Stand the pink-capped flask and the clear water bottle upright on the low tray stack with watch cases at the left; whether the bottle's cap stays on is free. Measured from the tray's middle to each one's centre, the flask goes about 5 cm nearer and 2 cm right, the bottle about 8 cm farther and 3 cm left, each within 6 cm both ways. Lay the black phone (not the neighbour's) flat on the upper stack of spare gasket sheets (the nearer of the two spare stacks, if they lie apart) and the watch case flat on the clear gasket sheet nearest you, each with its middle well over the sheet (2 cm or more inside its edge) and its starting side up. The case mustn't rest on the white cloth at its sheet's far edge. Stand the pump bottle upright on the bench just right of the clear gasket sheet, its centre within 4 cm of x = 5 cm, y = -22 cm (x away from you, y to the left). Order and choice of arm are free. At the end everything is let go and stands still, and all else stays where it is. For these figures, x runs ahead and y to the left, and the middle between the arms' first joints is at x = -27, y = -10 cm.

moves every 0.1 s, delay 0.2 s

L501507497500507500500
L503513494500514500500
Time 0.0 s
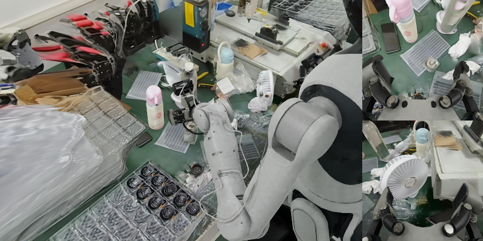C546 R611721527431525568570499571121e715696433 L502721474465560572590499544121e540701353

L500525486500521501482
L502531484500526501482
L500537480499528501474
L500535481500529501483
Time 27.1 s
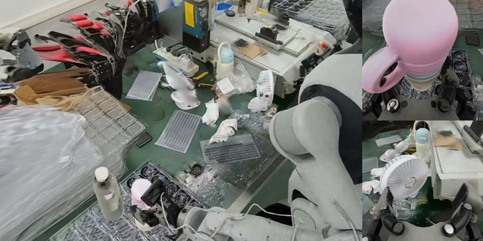C546 R611721527431525568570499571121e715696433 L468720378419527551553500585076e596685329

L499509493
L499508495
L500504498
L500502498
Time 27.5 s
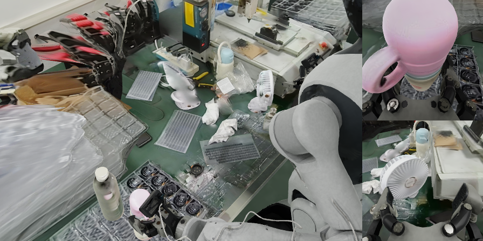C546 R611721527431525568570499571121e715696433 L468724373418528551553500585076e595685328

L500501498
L500501498
L500501498
L500501498
L500501498
L500501498
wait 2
L500501499500499500529
L500501499500499500529
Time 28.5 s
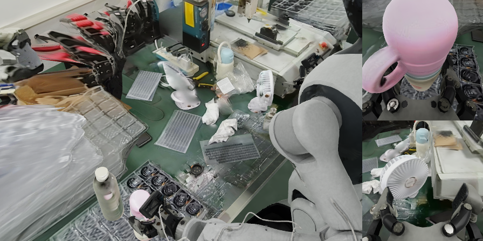C546 R611721527431525568570499571121e715696433 L467725373418527551553500585076e595686329

L501501499500500500525
L501501500500500500507
hold
hold
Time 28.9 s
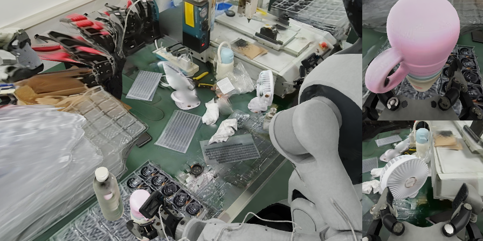C546 R611721527431525568570499571121e715696433 L467724373418527551553500585103e595685329

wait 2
L512501495
L524500489
L538504492499498498500
L544507498497496497500
L543511518497496496500
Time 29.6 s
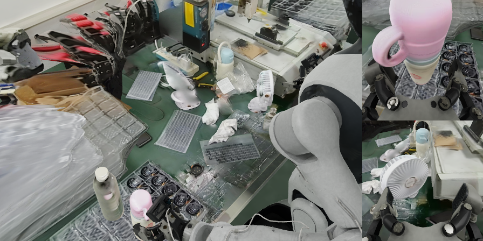C546 R611721527431525568570499571121e715696433 L474725370418528550552500586103e601683330

L538513534497496496500
L528513552498497496500
L519512560498498496500e502503505
L510509567499500496500e488512498
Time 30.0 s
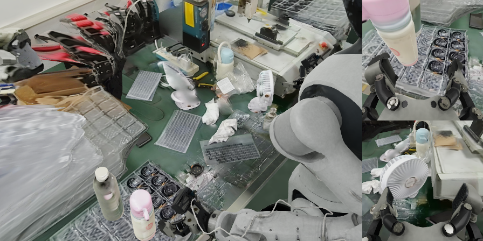C546 R611721527431525568570499571121e715696433 L490731378416535542546503589103e614679337

L508510570499503496500
L502508570500502497500
L498508570500502498500e471536513
L495510569499503498500e464538515
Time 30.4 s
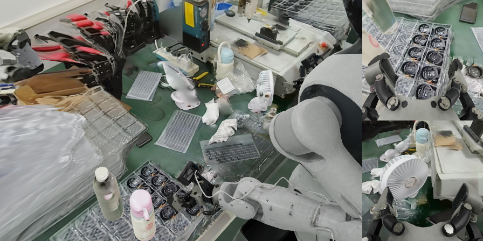C546 R611721527431525568570499571121e715696433 L494737402418542539545505589103e611685341

L494513568498504498500
L490514567499504498500
L487515566499504497500
L482517563499504498495
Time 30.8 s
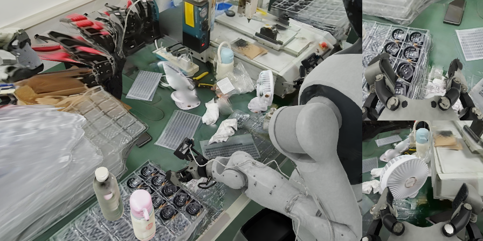C546 R611721527431525568570499571121e715696433 L492742428421547540548506588103e599699350

L479518562498504498495
L474520558497504497495e453519541
L470519557498505498500e451514541
L464518553497505498500
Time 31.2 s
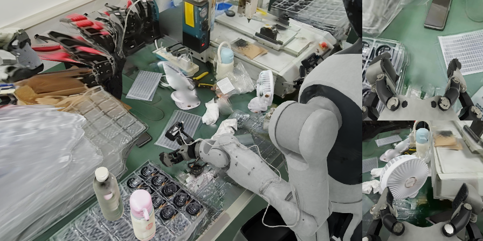C546 R611721527431525568570499571121e715696433 L486751452425552542552506585099e584710367

L461517550496506497500
L454510547496506496500
L449505543495506496500
L449499537495506496500
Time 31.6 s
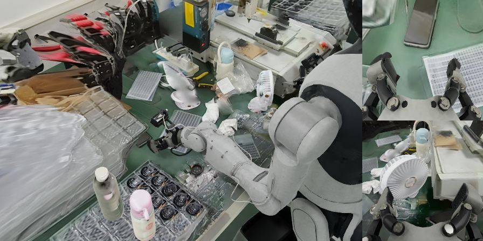C546 R611721527431525568570499571121e715696433 L474758471431556545559508581098e568714382

L452497531495505496500
L463500520496503497500
L474504513498502498500
L488505505
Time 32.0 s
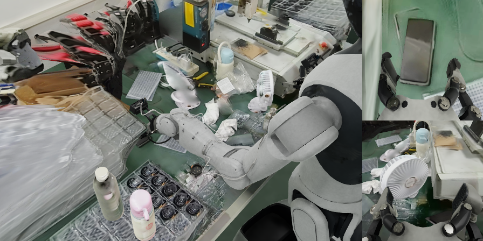C546 R611721527431525568570499571121e715696433 L454760488439565546567510574098e546706400

L495501500
L498500499
L498500499
L498500499
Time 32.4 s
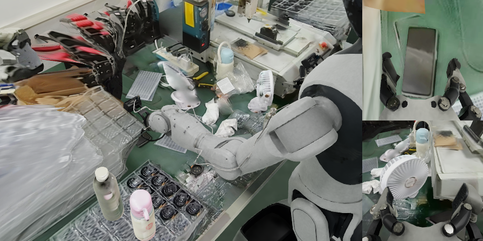C546 R611721527431525568570499571121e715696433 L450762490441566546568510573098e540702405

L498499499
hold
hold
hold
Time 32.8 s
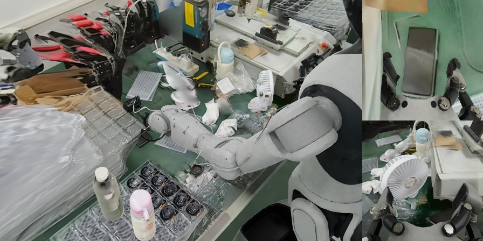C546 R611721527431525568570499571121e715696433 L450762490441566546568510573098e540702405

hold
L498501501
L496503501
L497505500
L498507500
L500505500
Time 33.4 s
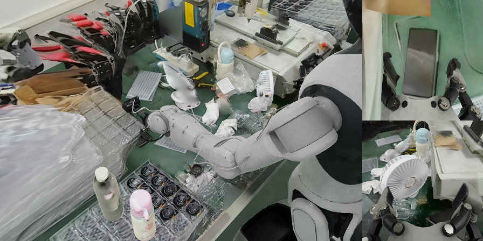C546 R611721527431525568570499571121e715696433 L449762490441566546568510573098e539702405

L500505500
L500507500
L501506500
L501504500
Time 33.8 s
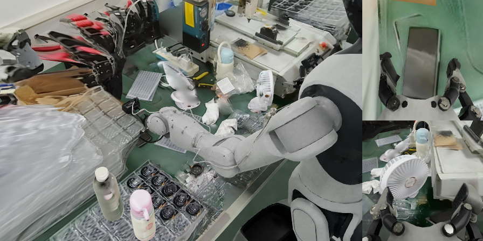C546 R611721527431525568570499571121e715696433 L448764490441566546568510573098e539701406

L501503501
L501504500
L501505500
L501505501
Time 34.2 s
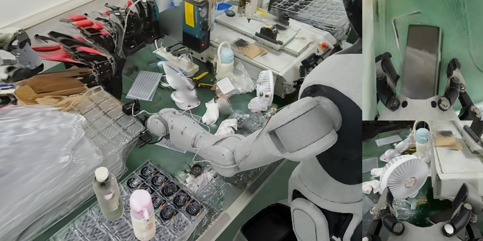C546 R611721527431525568570499571121e715696433 L448766490441566546568510573098e538701406

L501505501
L501504501
L501504501
L501505501
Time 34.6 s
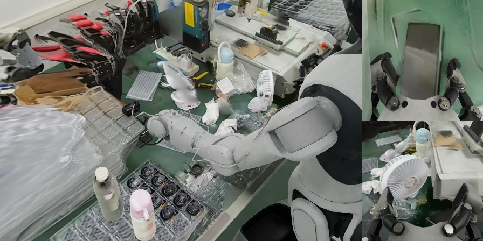C546 R611721527431525568570499571121e715696433 L448767490441566546568510573098e538700407

L502506500
L500500500
L500500500500500500500
hold
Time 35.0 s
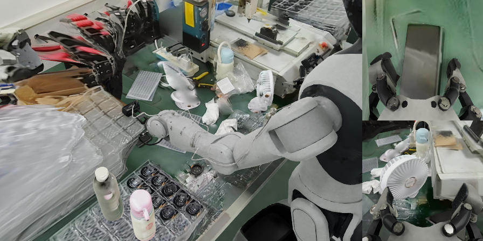C546 R611721527431525568570499571121e715696433 L448768490440565546568510573098e537700408

hold
L501502499500500500460
L501502499500500500460
L501502500500500500460
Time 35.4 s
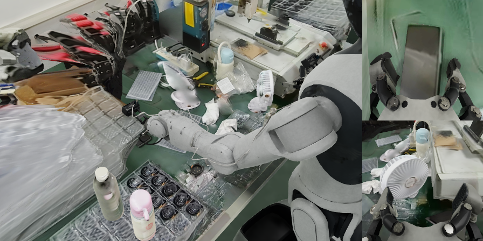C546 R611721527431525568570499571121e715696433 L447767491440565547568510573092e537700408

L502502500500500499460
L502502500500500499460
L502502500499500499460
L502496500
